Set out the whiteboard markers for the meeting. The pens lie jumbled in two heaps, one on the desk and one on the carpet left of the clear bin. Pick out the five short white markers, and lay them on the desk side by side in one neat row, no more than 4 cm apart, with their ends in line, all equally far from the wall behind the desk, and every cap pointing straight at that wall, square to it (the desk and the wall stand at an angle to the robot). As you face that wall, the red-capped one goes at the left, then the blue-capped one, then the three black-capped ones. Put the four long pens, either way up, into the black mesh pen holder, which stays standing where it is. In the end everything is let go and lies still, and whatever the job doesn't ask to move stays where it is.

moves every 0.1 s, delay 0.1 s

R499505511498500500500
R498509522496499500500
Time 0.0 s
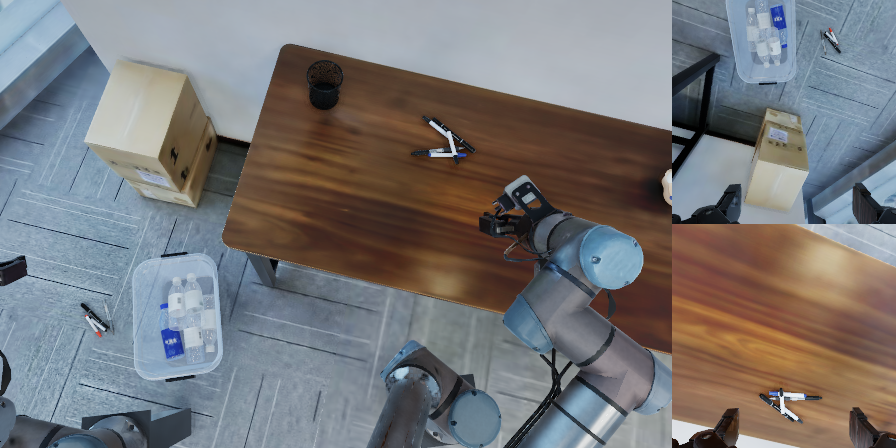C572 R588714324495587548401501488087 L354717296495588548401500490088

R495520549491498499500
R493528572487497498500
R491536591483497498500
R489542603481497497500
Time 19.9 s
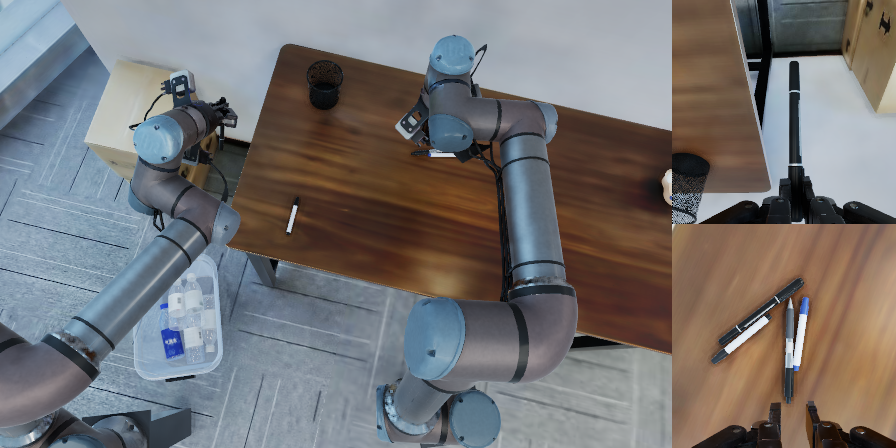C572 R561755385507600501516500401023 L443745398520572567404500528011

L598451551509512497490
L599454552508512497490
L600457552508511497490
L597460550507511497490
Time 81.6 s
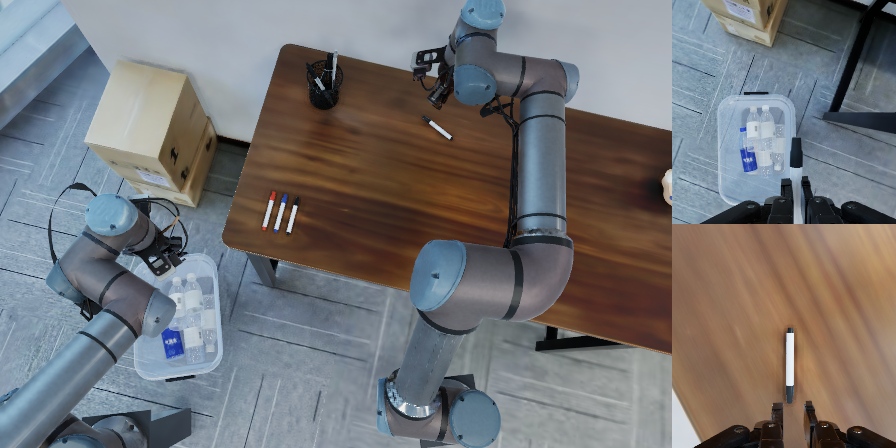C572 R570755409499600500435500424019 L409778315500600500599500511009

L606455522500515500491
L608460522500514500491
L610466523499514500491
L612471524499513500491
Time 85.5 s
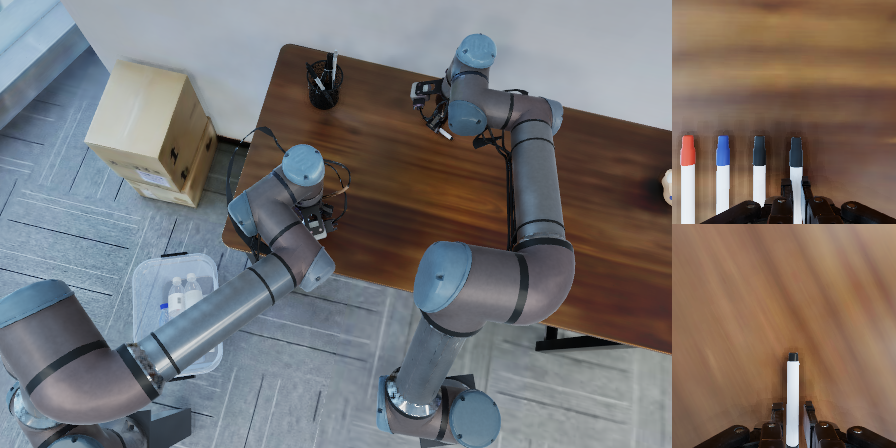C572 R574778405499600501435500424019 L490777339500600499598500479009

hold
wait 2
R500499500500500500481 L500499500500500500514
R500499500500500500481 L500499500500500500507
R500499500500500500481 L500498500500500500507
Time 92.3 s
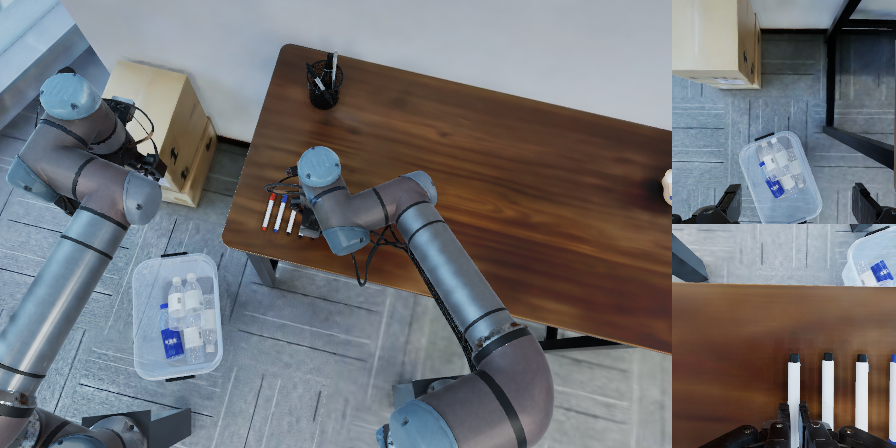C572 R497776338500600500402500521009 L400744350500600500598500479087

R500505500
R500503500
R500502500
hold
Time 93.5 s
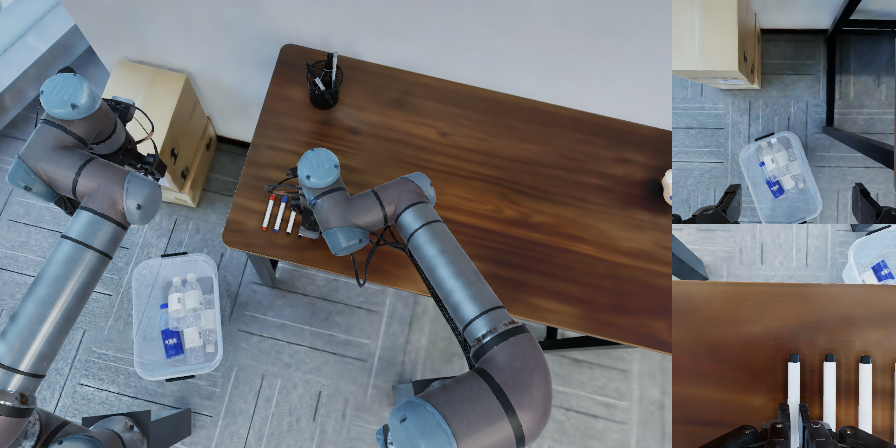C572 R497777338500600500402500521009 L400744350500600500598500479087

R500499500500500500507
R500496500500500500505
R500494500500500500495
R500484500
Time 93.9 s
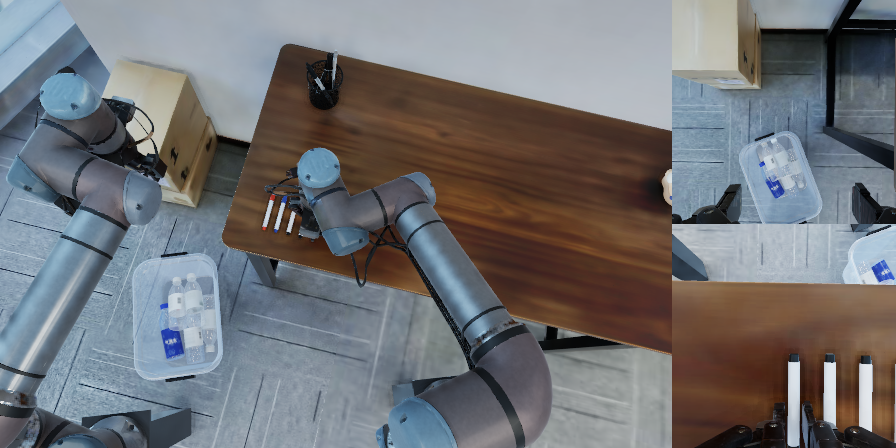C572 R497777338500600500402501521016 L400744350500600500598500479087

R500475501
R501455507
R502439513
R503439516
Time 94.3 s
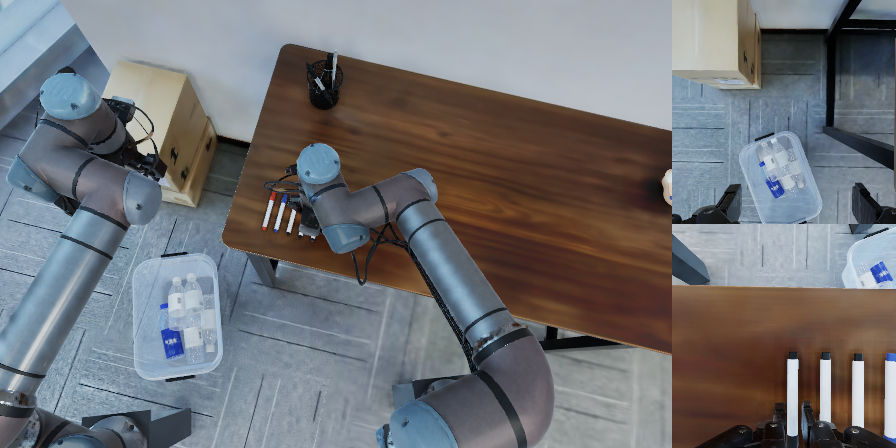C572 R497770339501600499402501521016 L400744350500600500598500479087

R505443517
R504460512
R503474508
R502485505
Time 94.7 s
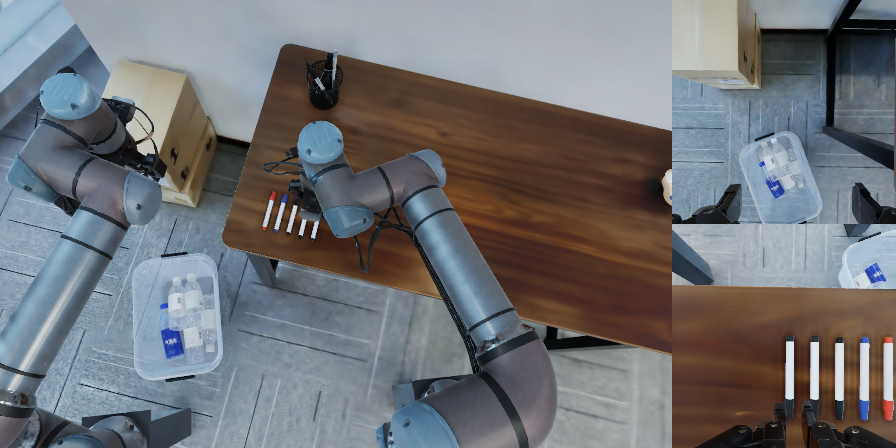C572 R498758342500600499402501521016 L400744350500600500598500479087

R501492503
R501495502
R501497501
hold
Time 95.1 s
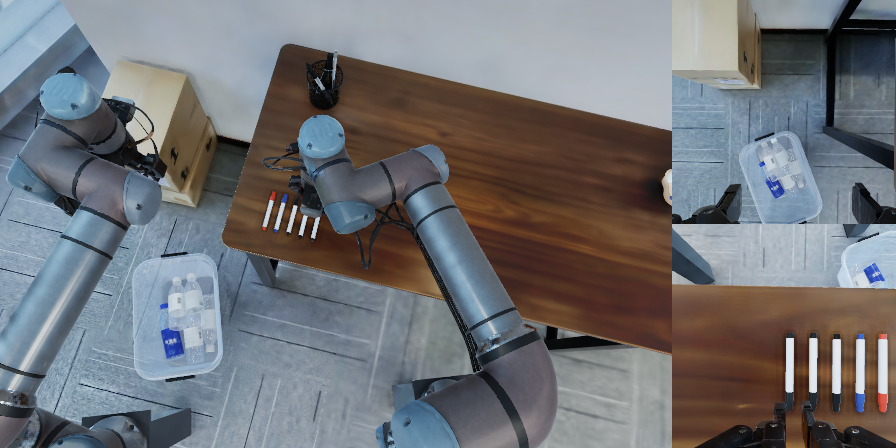C572 R498756343500600500402500521016 L400744350500600500598500479087

hold
hold
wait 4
R510498496500500500540
R520495492500500500540
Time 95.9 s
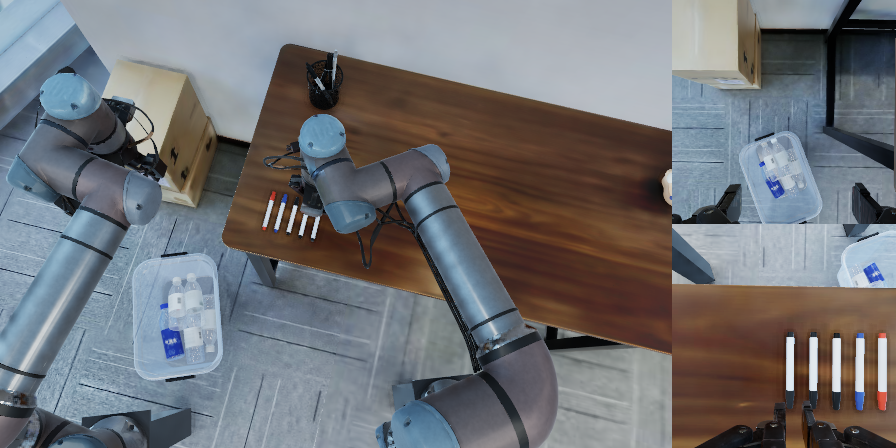C572 R498755343500600500402500521016 L400744350500600500598500479087

R544487483500500500540
R564481474500500500540
R578476469500500500540
R586474465500500500540
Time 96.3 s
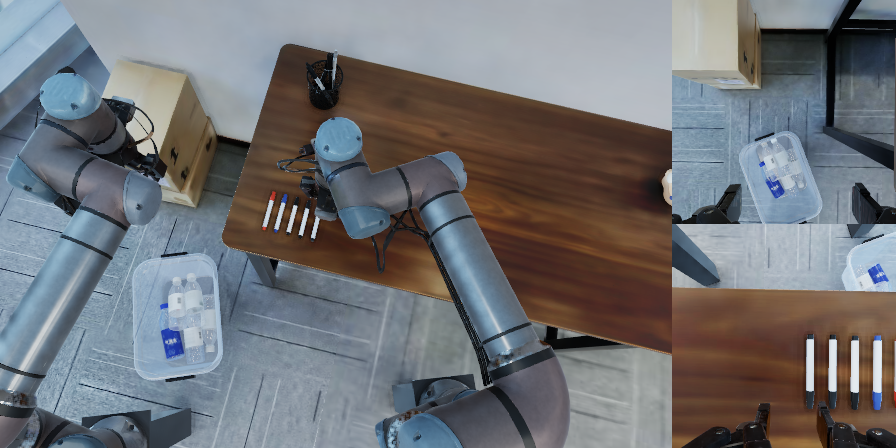C572 R509752339500600500402500521055 L400744350500600500598500479087

R574478470500500500532
R560483475500500500532
R540489483500500500528
R524494489499500500515
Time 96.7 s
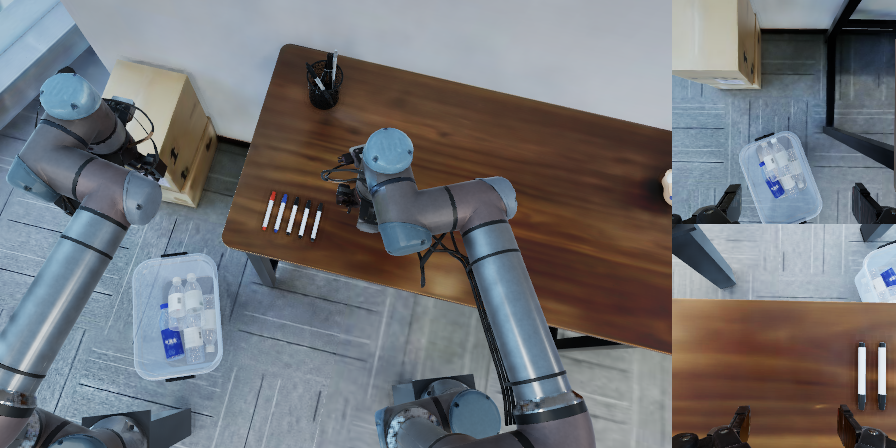C572 R525747333500600500402500521078 L400744350500600500598500479087

R513498494
R506499497
R503500498
hold
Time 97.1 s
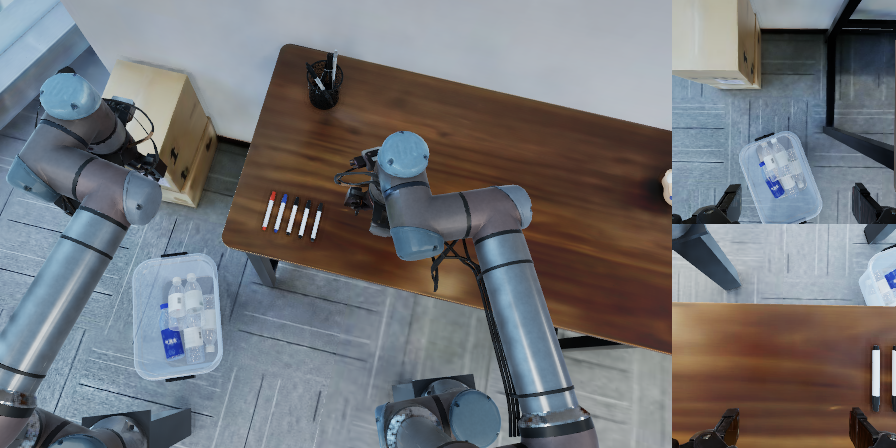C572 R530746331500600500402500521087 L400744350500600500598500479087

hold
hold
hold
hold
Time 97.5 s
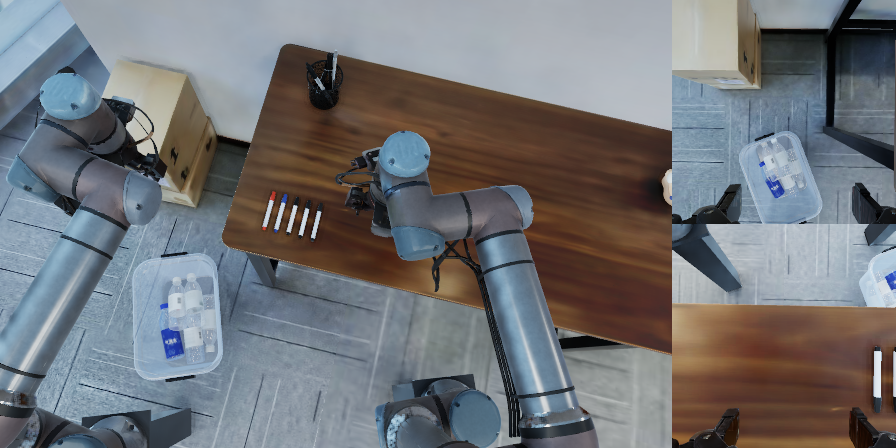C572 R530746331500600500402500521087 L400744350500600500598500479087

hold
hold
hold
hold
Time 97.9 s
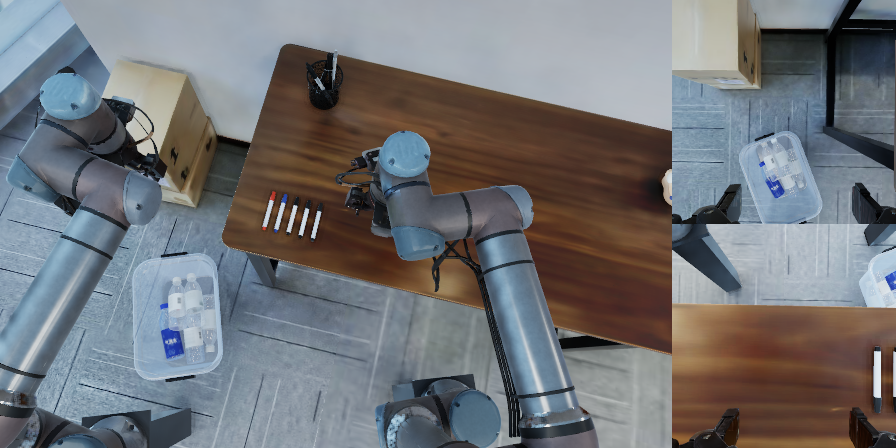C572 R530746331500600500402500521087 L400744350500600500598500479087

hold
hold
hold
hold
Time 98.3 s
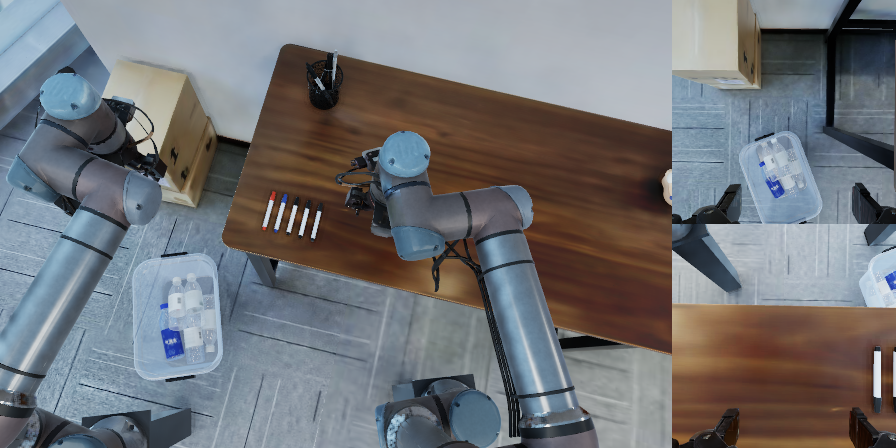C572 R530746331500600500402500521087 L400744350500600500598500479087

hold
hold
hold
hold
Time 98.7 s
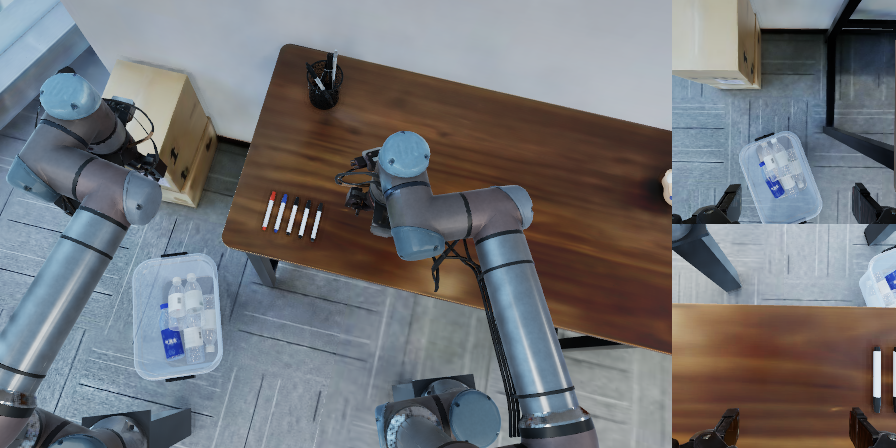C572 R530746331500600500402500521087 L400744350500600500598500479087

done
